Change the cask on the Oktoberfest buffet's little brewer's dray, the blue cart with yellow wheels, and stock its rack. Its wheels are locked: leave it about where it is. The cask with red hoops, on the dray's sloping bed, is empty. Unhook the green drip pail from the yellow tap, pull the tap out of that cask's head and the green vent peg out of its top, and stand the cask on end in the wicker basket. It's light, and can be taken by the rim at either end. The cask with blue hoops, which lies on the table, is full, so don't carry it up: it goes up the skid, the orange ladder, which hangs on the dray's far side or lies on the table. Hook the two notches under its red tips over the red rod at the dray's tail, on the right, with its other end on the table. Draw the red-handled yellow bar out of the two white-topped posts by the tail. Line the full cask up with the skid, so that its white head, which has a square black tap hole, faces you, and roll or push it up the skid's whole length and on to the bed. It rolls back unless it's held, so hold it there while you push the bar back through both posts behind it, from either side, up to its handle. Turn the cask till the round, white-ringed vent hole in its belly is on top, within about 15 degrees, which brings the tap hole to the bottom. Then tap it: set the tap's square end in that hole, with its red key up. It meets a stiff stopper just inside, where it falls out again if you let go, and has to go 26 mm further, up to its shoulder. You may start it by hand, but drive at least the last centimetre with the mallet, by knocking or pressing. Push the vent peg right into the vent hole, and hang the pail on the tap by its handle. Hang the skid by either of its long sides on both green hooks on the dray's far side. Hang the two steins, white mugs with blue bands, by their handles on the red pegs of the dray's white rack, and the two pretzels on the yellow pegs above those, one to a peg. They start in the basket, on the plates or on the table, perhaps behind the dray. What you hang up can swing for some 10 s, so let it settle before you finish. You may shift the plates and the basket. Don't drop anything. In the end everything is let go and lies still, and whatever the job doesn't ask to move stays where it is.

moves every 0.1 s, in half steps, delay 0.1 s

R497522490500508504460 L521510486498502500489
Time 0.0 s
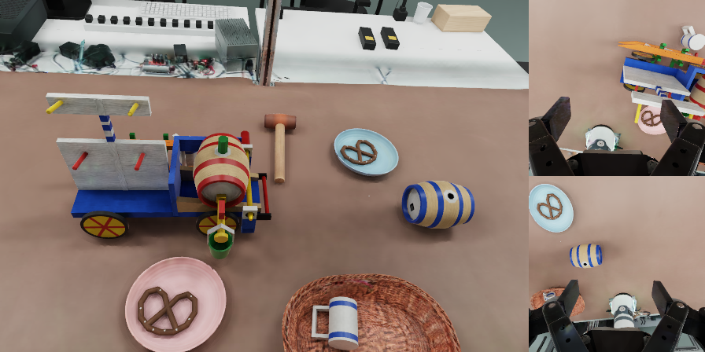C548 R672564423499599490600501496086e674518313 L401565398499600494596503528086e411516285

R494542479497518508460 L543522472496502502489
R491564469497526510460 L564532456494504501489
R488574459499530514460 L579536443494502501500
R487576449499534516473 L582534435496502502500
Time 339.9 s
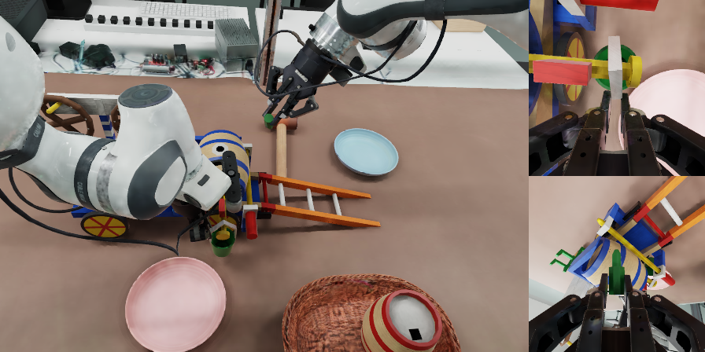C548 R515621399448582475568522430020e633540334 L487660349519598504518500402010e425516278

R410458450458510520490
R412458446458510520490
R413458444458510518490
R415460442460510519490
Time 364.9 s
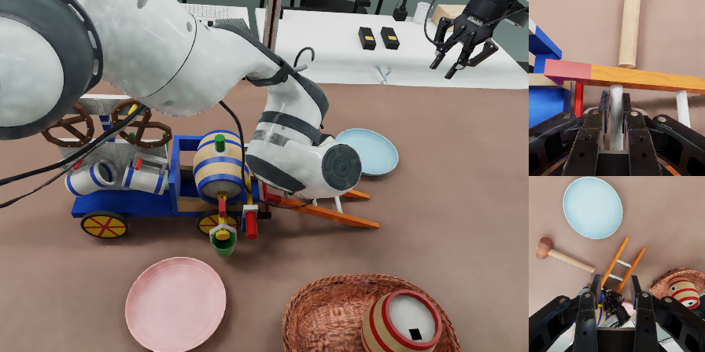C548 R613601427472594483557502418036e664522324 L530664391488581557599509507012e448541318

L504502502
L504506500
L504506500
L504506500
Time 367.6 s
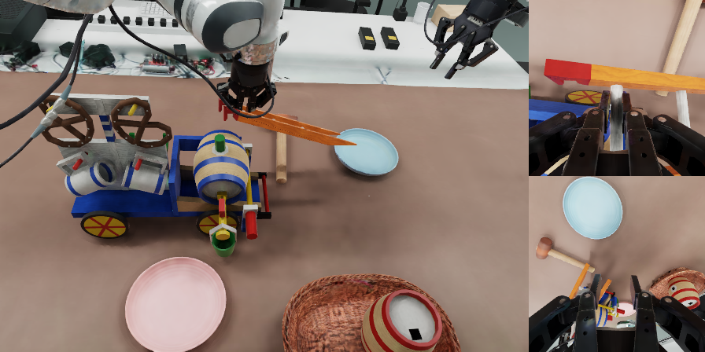C548 R613601427472594483557502418036e664522324 L500634416497599511598501521012e426534321

L419502529481490488490
L433502528485492491490
L429506528485492489490
L425508525485492489490
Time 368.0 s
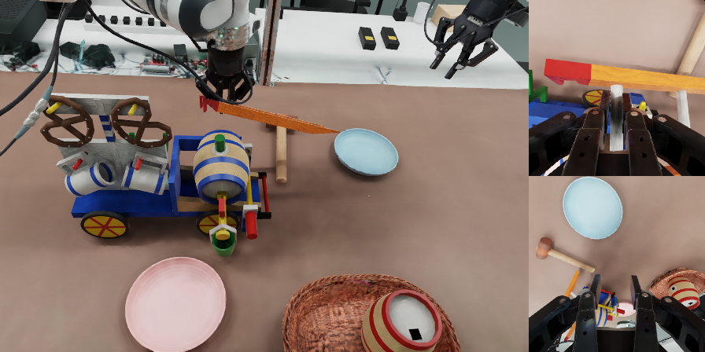C548 R613601427472594483557502418036e664522324 L488634420502600501597498525012e421535323

L417510525483492488490
L432508524487492491490
L428510524489494489490
L424514523489494489490
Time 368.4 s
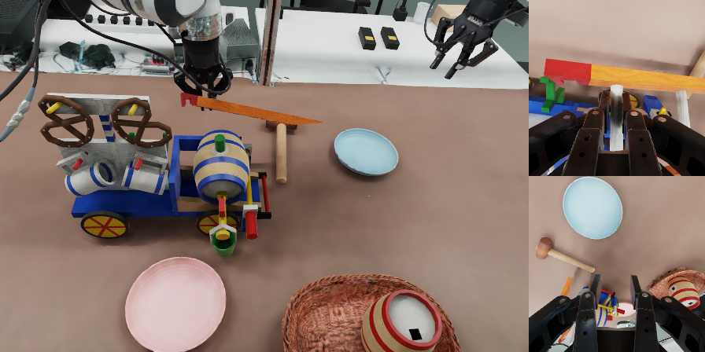C548 R613601427472594483557502418036e664522324 L478635422506600495596496527012e417535324

L414516520487494487490
L426514520491494491490
L422516521491494491490
L422520521491494491490e454518516
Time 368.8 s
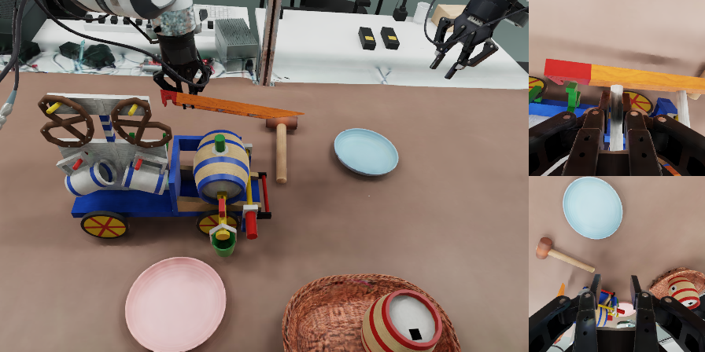C548 R613601427472594483557502418036e664522324 L465637423511599489595492529012e411536325

L414522522491494489490e452520518
L428520522493496489490
L426522522493496489490
L424526521493496489490
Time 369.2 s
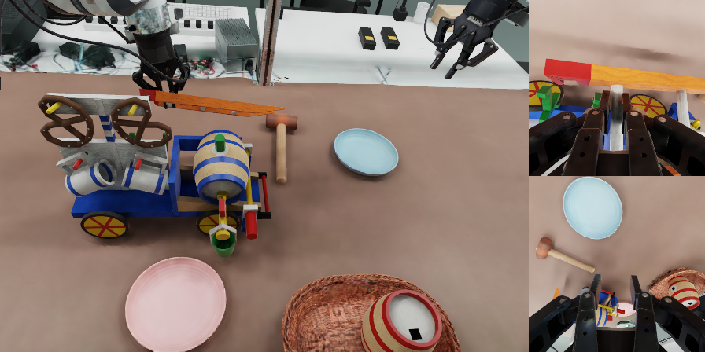C548 R613601427472594483557502418036e664522324 L454640425515598485595490530012e406538326

L418528521493496489490
L432524520495496491490
L426528522495496491490
L424532521495498491490
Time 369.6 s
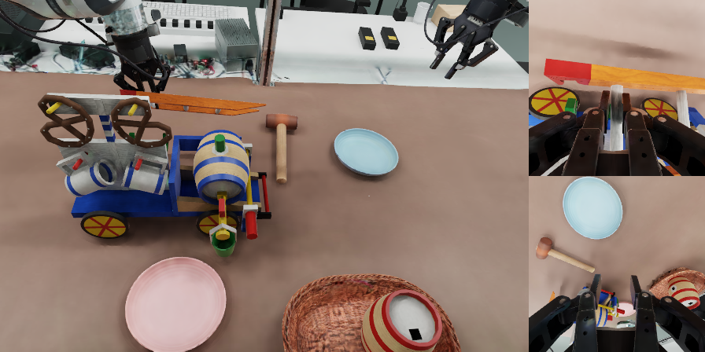C548 R613601427472594483557502418036e664522324 L444643427519597483594487531012e401540328

L414536522495498490490
L428530520497498492490
L424536517495496491490
L422540515493496491490
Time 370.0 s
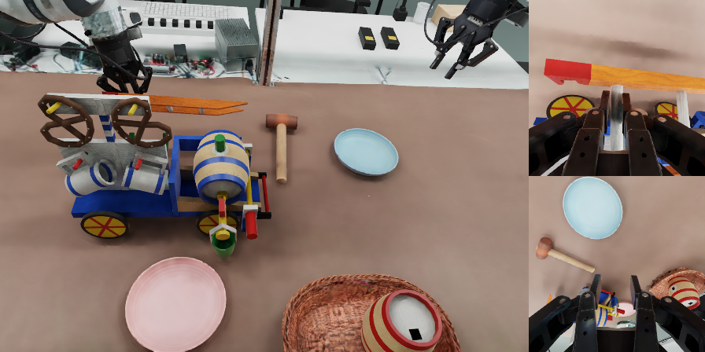C548 R613601427472594483557502418036e664522324 L433647429523595480594484530012e396544330

L419544513491498491490
L432538514493498493490
L452544500487496493490
L471544487482496494490
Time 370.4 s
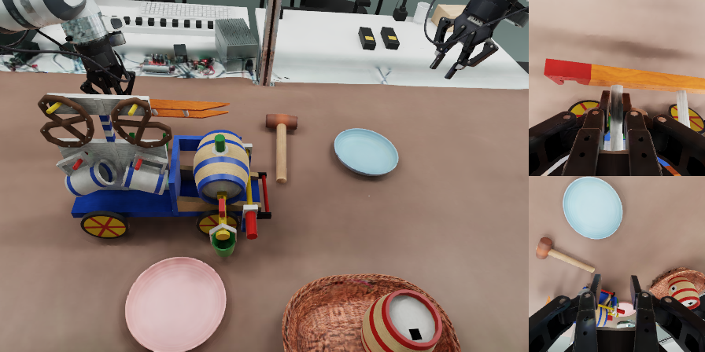C548 R613601427472594483557502418036e664522324 L424653429526593475593482531012e392549333

L482544480480496496490
L485542483482496498490
L487536489486496499490
L487530491488496501490
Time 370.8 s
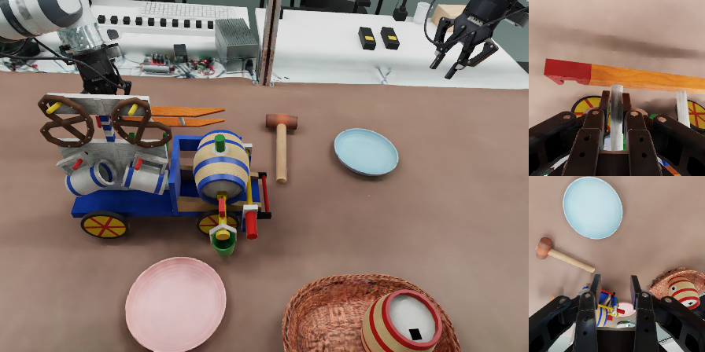C548 R613601427472594483557502418036e664522324 L423657425528590467593482532012e391552335

L489526493490496501490
L489522493490496501490
L489522493490496503490
L489522493490496503490
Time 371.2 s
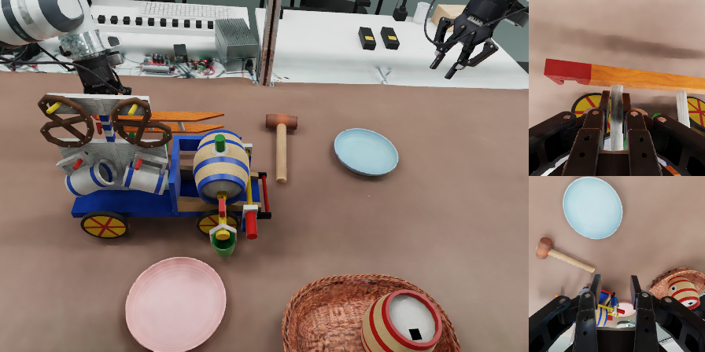C548 R613601427472594483557502418036e664522324 L423660422529588462593483533012e390555337

L490522495492496503490
L490520499494494503490
L488516503496494504490
L488512505496494504490
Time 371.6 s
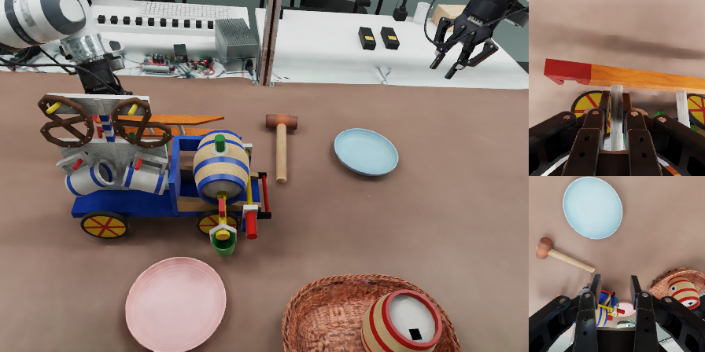C548 R613601427472594483557502418036e664522324 L424661422529587460593484532012e390556338

L486510505498494504490
L488510505498494504490
L488510505498494504490
L488510503498494504490
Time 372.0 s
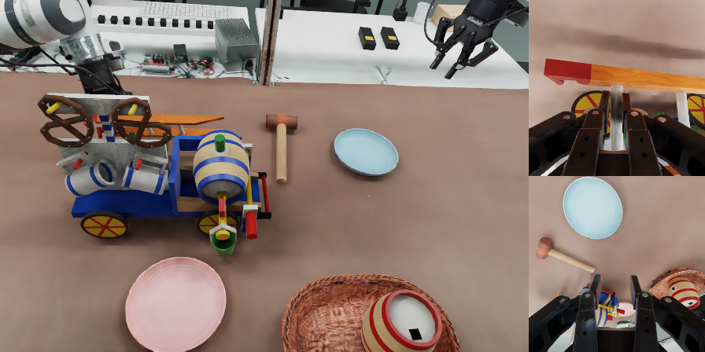C548 R613601427472594483557502418036e664522324 L424661422529587460593484533012e390557338

L488510503498494504490
L488510503498494504490
L488510503498494504490
L488510503498494504490
L490510503498494504490
L496506504498496504490
L500504504
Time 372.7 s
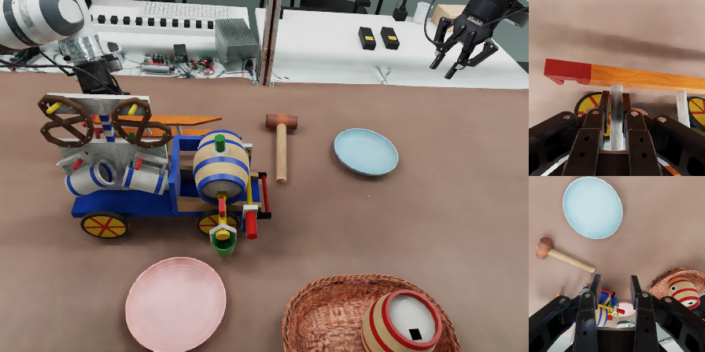C548 R613601427472594483557502418036e664522324 L422662422529587460593485534012e390557338

hold
hold
hold
hold
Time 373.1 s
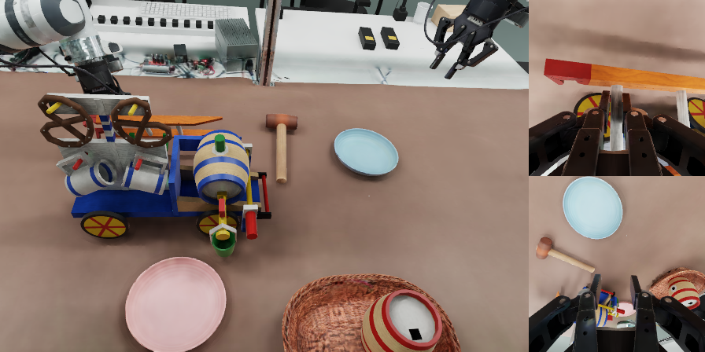C548 R613601427472594483557502418036e664522324 L422662422529587460593485534012e391558339

hold
hold
hold
hold
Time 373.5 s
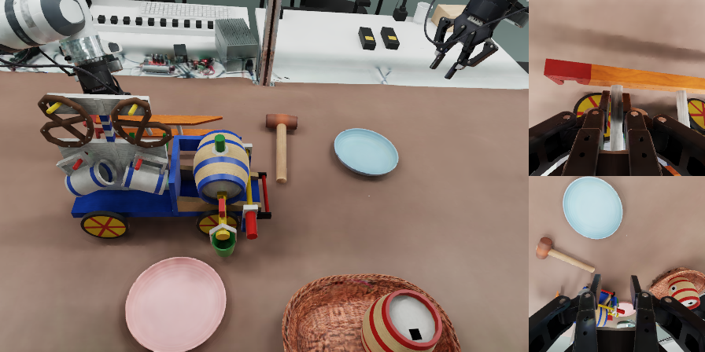C548 R613601427472594483557502418036e664522324 L422662422529587460593486535012e391558339

L499500492496500500490
L497500486492500499490
L498500482488500501490
L498502482488500499490
